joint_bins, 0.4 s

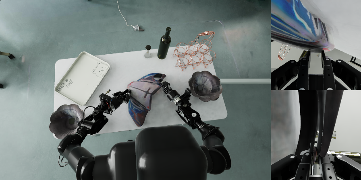R joints 18 -11 44 55 -52 5 23, 480 -148 66, 86 47 -20, 19 7 98, 10. L joints -23 23 -33 -74 105 3 -13, 419 82 80, 64 -69 -34, 51 71 -48, 27. Camera 74 49 1166, 31 -1 -95, -8 -100 -1

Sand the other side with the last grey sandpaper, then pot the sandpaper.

128 128 128 128 128 128 128 0 127 121 122 157 108 123 93 0
